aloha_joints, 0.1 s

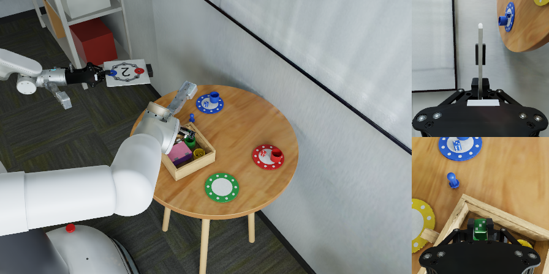R joints 77 9 -108 -65 108 18 -29, 573 52 73, 57 30 -77, 46 -89 0, 15. L joints 29 64 12 -94 38 -2 33, 426 375 149, 96 -25 -9, -9 2 -100, 4. Camera 223 -614 911, 35 56 -75, 86 -51 2
[0.511, 1.113, 0.206, -1.641, 0.668, -0.044, 0.572, 0.06, 1.352, 0.156, -1.893, -1.128, 1.891, 0.320, -0.502, 0.22]

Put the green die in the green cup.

[0.511, 1.113, 0.206, -1.641, 0.668, -0.044, 0.572, 0.00, 1.336, 0.149, -1.899, -1.107, 1.881, 0.309, -0.491, 0.12]
